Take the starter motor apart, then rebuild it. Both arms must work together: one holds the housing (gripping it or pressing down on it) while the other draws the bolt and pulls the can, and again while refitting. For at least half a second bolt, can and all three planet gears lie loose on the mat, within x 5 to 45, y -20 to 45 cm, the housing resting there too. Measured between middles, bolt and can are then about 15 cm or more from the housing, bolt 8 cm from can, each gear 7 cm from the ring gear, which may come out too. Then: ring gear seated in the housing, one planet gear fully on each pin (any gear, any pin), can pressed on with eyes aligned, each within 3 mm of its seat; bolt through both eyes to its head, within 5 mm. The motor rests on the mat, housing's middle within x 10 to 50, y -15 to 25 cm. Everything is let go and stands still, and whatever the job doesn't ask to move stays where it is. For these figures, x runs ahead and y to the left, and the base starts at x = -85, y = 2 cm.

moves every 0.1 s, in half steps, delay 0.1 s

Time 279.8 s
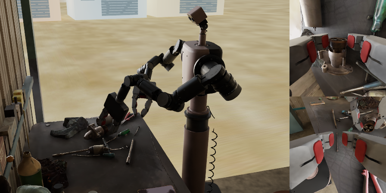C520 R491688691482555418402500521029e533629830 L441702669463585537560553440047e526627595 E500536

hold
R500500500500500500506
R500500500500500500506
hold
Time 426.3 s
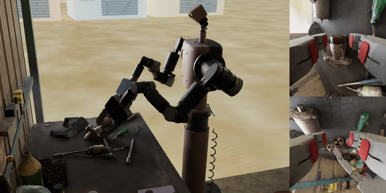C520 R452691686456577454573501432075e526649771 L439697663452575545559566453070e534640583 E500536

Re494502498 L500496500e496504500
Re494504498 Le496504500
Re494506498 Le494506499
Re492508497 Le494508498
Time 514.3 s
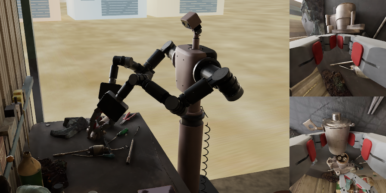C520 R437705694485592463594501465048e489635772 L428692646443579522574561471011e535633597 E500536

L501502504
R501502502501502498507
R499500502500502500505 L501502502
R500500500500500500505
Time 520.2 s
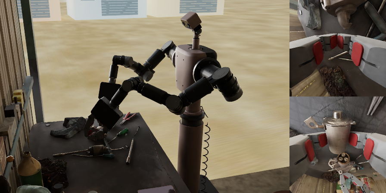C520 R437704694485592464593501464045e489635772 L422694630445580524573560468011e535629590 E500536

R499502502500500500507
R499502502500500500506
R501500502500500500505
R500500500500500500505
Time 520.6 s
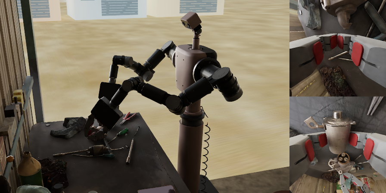C520 R438704694485592464593501464044e489635772 L422694630445580524573560468011e535629590 E500536

R500502500500500500508
R499500502500500500509
R499500502500500500505
R499500502500500500506
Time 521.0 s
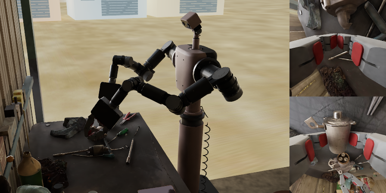C520 R438704694485592464593501465045e489635772 L422694630445580524573560468011e535629590 E500536

R499500502500500500509
R500500500500500500505
R499502502500500500508
R499502502500500500505
R500500500500502500510
hold
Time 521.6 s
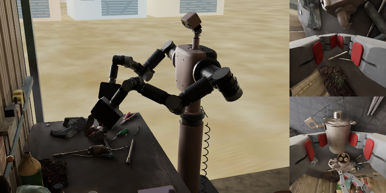C520 R438704694485592464594501465045e489635772 L422694630445580524573560468011e535629590 E500536

R502502501500500500506
R499502502500500500507
R499500502500500500508
R499500502500500500507
R500500500500500500507
R500502500500500500506 L501514502
R499502502500500500506 L505528505500496500500
R501500502500500500507 L506532508
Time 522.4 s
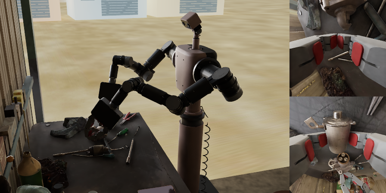C520 R438704694485592464593501464044e489635772 L423696630445580524573560469011e536630590 E500536

R499500502500500500508 L506530508500496500500
R500500500500500500506 L505528505
R500500500500500500505 L503526505
R499502502500500500505 L501516504
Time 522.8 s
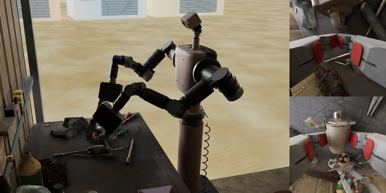C520 R438704694485592464594501465045e489635772 L424702631444580523574560471011e537635591 E500536

R499502502500500500507 L503508505
R500500500500500500509 L502504507
R500500500500500500505 L500502508
R499502502500502500505 L499502510
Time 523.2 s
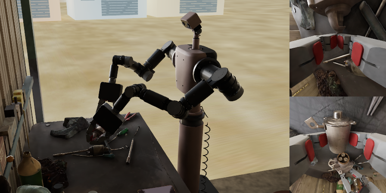C520 R438704694485592464594501465044e489635772 L424704631444580523574560471011e538636591 E500536

R499500502500500500507 L499500510
R500500500500500500508 L497500512
R500500500500502500507 L497500512
R502502501500500500507 L499500510
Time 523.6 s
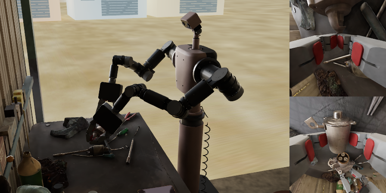C520 R438704694485592464594501465044e489635772 L424704632444580522574560471011e537636592 E500536

R499502502500500500508 L497502510
R499500502500500500508 L497502512
R499500502500500500506 L499500512
R499500502500500500505 L499500512
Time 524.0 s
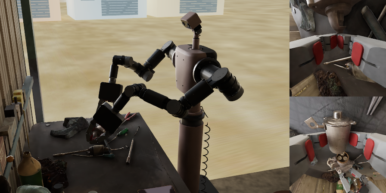C520 R438704694485592463594501465044e489635772 L423704634444580522574560471011e537636593 E500536

R500502500500500500505 L497500512
R500502500500500500506 L497500512
R499500502500500500507 L499502510
R500500500500500500506 L499500510
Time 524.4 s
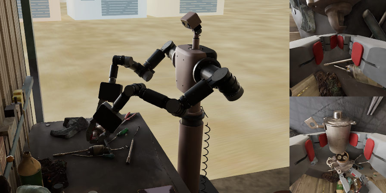C520 R438704694485592464594501465044e489635772 L423704636444580522575560471011e537635595 E500536

R500500500500500500505 L497500510
R499500502500500500505 L498500508
R499502502500500500505 L499500504
R499500502500500500505
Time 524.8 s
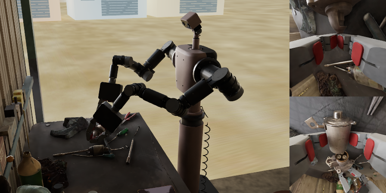C520 R438704694485592464594501465044e489635772 L423704637444580522574560471011e536635596 E500536

R502500501500500500508
R500502500500500500509
R499502502500500500505
R501500502500502500505
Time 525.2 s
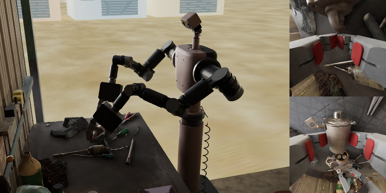C520 R438704694485592463594501465044e489635772 L423704637444580522574560471011e536635596 E500536

R500500500500502500507
R500502500500500500507
R499500502500500500508
R499500502500500500506
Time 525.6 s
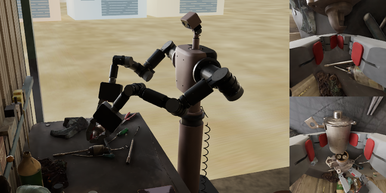C520 R438704694485592464593501464044e489635772 L423704637444580522574560471011e536635596 E500536

R499500502500500500505 L505498497
R500500500500500500508 L512496493
R500500500500500500507 L512496493
R499502502500500500506 L512498493
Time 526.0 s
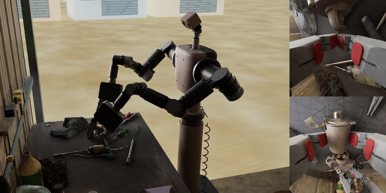C520 R437704694485592464593501464044e489635772 L424703638444580522574560471011e537636594 E500536

R499502502500500500507 L513496491
R500500500500500500507 L515496490
R500500500500500500506 L517492492
R499502502500500500506 L520492493
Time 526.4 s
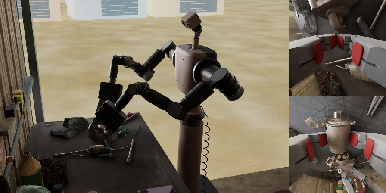C520 R437704694485592464593501464044e489635772 L427701636444579523574561471011e538639591 E500536

R500500500500500500505 L522490495
R500500500500500500506 L524488496
R499502502500500500506 L519494505
R501500502500500500506 L512500516
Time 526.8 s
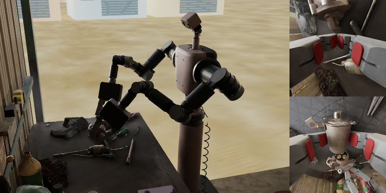C520 R437704694485592464594501465044e489634772 L432699636444580523574561471011e540641589 E500536

R500500500500500500507 L506502518500498500500
R500502500500500500507 L502504517
R499500502500502500506 L497506512
R500500500500500500505 L490506506
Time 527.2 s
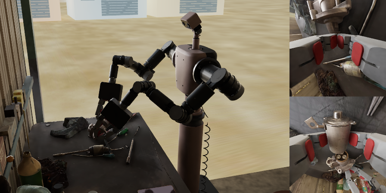C520 R438704694485592464593501465044e490635773 L434700639444580522574560472011e540642590 E500536

R500502500500500500506 L489504503
R500500500500500500507 L489502503
R502500501500500500507 L491502504
R500500500500500500506 L491500502
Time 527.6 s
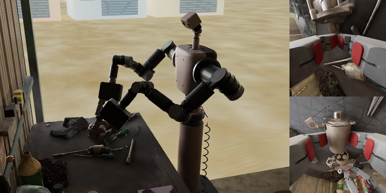C520 R438704694485592464594501465044e490635773 L431701639444580522575560472011e539641592 E500536

R500502500500500500507 L491500502
R499502502500502500506 L491500502
R500500500500500500507 L491500502
R500500500500500500508 L491500502
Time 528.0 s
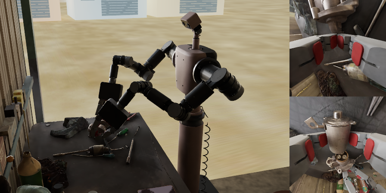C520 R438704694485592464593501464044e490635773 L430700639444580522574560472011e538640593 E500536

R499500502500500500507 L491500504
R500500500500500500508 L491500504
R500502500500500500507 L496502501
R500502500500500500505
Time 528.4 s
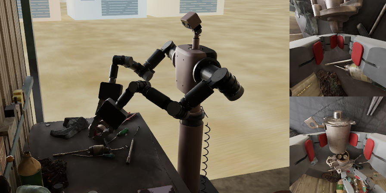C520 R438704694485592464594501465044e489635772 L428700639443580521574561472011e538638594 E500536

R499500502500500500506
R499500502500500500506
R500500500500500500505 L497500503
R500500500500500500507 L497502505
R499502502500500500507 L495502505
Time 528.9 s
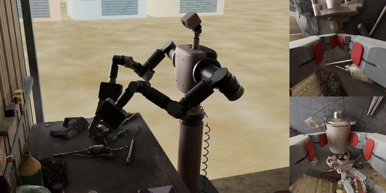C520 R438704694485592464594501465044e489635772 L427700640443580522574561472011e538638594 E500536

R500502500500500500508 L495502505
R500500500500500500508 L494502507
R501500502500500500506 L494502507
R501500502500500500505 L494502507
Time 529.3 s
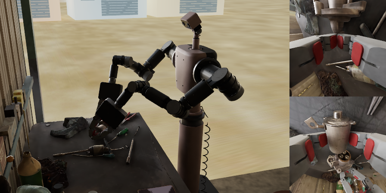C520 R438704694485592463594501465044e489635772 L426700640443579521574561472011e537637595 E500536

R499502502500502500506 L494502507
R499502502500500500507 L497502503
R499500502500500500509
R499500502500502500505 L501502504
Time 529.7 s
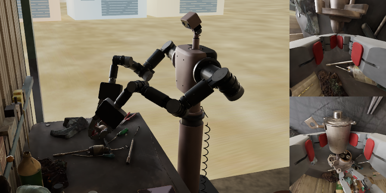C520 R438704693486592463594501465044e489635772 L425700640443579521574561472011e537636596 E500536

R499500502500500500505 L501502504
R499502502500500500507
R499502502500500500506
R501500502500500500507
R499500502500500500506
R499502502500502500505
R499500502500502500505
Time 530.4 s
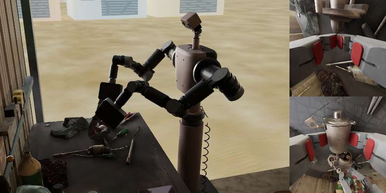C520 R438704693486592463594501465044e489635772 L425700640443579521574561472011e537636596 E500536

R499500502500500500506
R501500502500500500508
R499500502500500500505
R499502502500500500505
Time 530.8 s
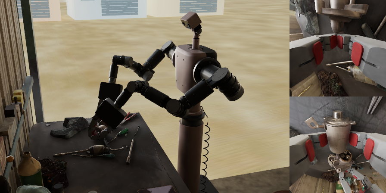C520 R438704693485592463594501465045e489635772 L425700640443579521574561472011e537636596 E500536

R501502502500500500509
R499500504500500500506
R499500502500500500505
hold
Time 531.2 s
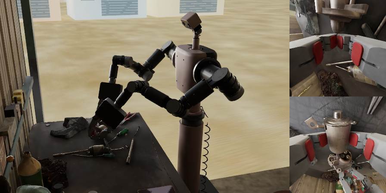C520 R438704693486592463594501465044e489635772 L425700640443579521574561472011e537636596 E500536

R499502502500502500505
R504498501499504502505 L505496497
R508492500501504502507 L509490490
R514496495503506503507 L515480492
R517500492503510505506 L519468497
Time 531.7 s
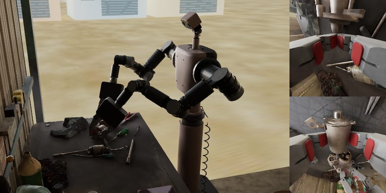C520 R439704694484592464593502463044e490636772 L427699641443579522574561472011e537637595 E500536

R519502491502510507505 L524460502
R521502491502508507506 L528454503
R521502489502508507508 L529462516500504500500
R520502489503510505505 L528472528499510498500
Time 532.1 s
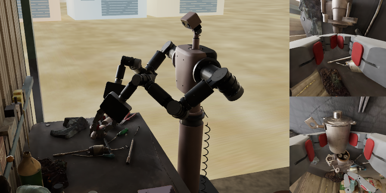C520 R443704692476592468589508455044e493640769 L433690641444580523574560471011e537637593 E500536

R521502491503508505508 L529488541499514498500
R521502491502508507506 L527496548499518498500
R519502491502510507507 L526502550499520498500
R519502491503510505506 L523500547499518498500
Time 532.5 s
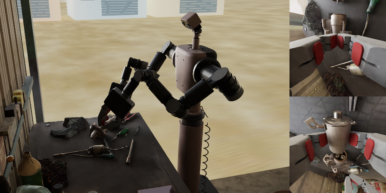C520 R447704690469591473585513449044e497643765 L439688650448581528572559462011e536635594 E500536

R512502495501504502505 L510508534499510498500
R505500497500500500507 L495514519
R500500500500500500506 L496512509
R499500502500500500506 L499504502
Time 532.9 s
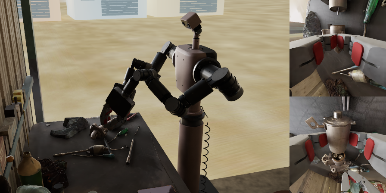C520 R449704689467591474583515447044e498644763 L441690656452582530570557458011e536634596 E500536

R499502502500500500507
R500502500500500500506
hold
R499500502500502500505
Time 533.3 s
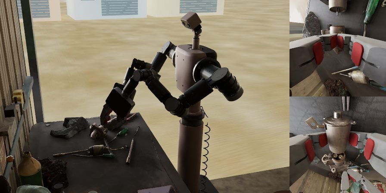C520 R449704689467591474583515447044e498644763 L441690657452582531570557458011e535634597 E500536

R499500502500502500505
R500500500500500500505
R499502502500500500508
R500500500500500500507 L492510506500496500500
R500500500500500500505 L485518509500492500500
R499502502500500500505 L487518509500494500500
R500500500500500500506 L490516508500496500500
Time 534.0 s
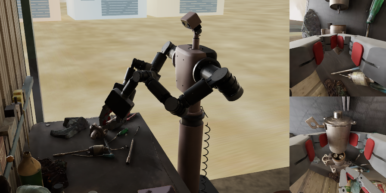C520 R449704689467591474583515446044e498644763 L439692657450582529571557460011e535635598 E500536

R500500500500500500505 L494512507
R500500500500500500505 L497510505
R499500502500500500508 L497508503
R500502500500500500507 L498506501
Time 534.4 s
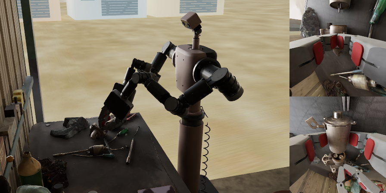C520 R449704689467591475583515446044e498644763 L438695659450582528572557461011e535635600 E500536

R500502500500500500505 L498506501
R500500500500500500506 L499506502
R500500500500500500507 L500506500
R499502502500500500505 L500506500
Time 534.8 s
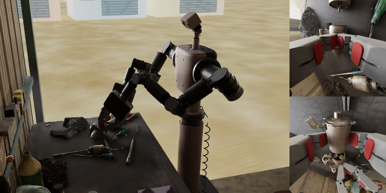C520 R449704689467591475583515446044e499644763 L438696659450582528572557461011e535635600 E500536

R499502502500500500505 Le502510507
R500500500500500500507 Le502508509
R500500500500500500507
R500500500500500500507
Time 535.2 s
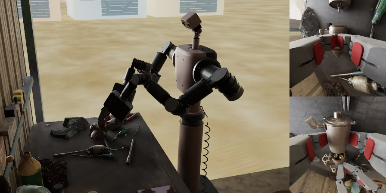C520 R449704689467591474583515446044e499644763 L437696659450582528572558461011e536636601 E500536

R499500502500500500507
R497502495500500500507
R493502488500498500506 L500502500
R491500487 L500504500
R491500487500498500505 L500504500
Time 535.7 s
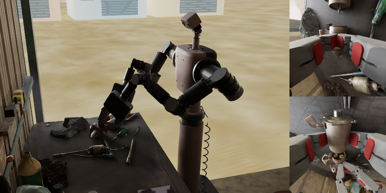C520 R448704688467591474583515447044e498642762 L437696660450582528572558461011e536637601 E500536

R491498485500496500506
R493498486500496500505
R493500486
R491500485500498500507
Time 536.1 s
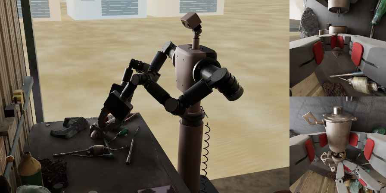C520 R446704686468591474584515449044e498640761 L438696660450582528572557461011e536637601 E500536

R491500485500498500505
R493500488500498500505
R496500493500498500507
R499500498500498500505
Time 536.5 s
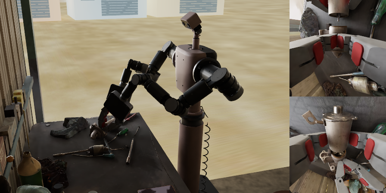C520 R444704683468591473585515450044e498638760 L438696660450582528572558461011e536637601 E500536

hold
hold
R500500498500500500505
R502498499500500500518
R502496500500500500518
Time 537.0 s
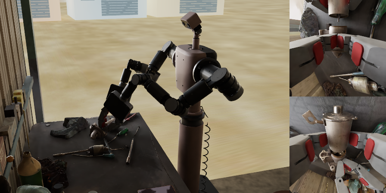C520 R444704682468591473585515450050e498638759 L438696660450582528572558461011e536637601 E500536

R502498500500500500510
R502500501500500500513
R500500500500500500510
R500500500500500500512
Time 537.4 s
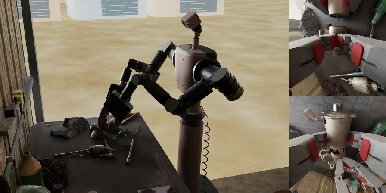C520 R444703682468591472586515451062e497638759 L438696660450582529572558461011e536637601 E500536

R503500505496500501500
R504502507494500500500
R506504510494500500500
R506502510494498500500
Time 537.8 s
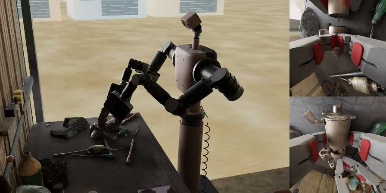C520 R445703682468589469586514450073e497641762 L438696659450582529572558461011e536637601 E500536

R504504509494498500500
R504502509492500500500
R503504505
hold
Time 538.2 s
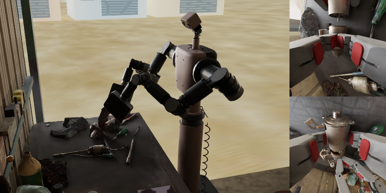C520 R446703684468588464586512451073e498646767 L438696659450582528572558461011e536637601 E500536

hold
hold
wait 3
R501500502 L500502500
R501502502 L500504500
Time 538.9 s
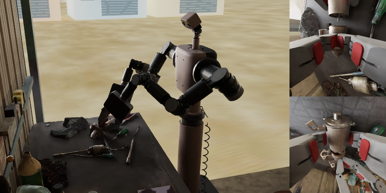C520 R446703684468588464586512450072e498646767 L437696659450582528572558461011e536637601 E500536

R501504502
R501504504 L500504500
R501502502500500500493
R500502500500500500493e511508490
